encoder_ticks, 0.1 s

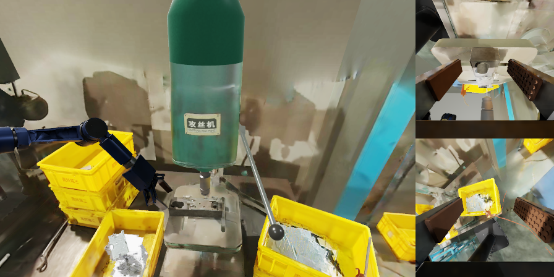R joints 98 -51 -152 -59 -146 -87, 246 -503 569, 55 2 -84, -52 -77 -36, 75. L joints 7 45 -72 47 -56 68, 508 135 336, -3 -55 -83, 100 -5 0, 71. Torso joints 209. Base. Camera 12 -2 866, 87 0 -50, 0 -100 0
3164,1468,318,1380,389,1061,75,2122,2560,1227,2580,1408,2822,71,209,0,0,2048

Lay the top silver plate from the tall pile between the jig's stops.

3163,1468,318,1380,389,1061,75,2111,2525,1211,2571,1389,2831,71,209,0,0,2048
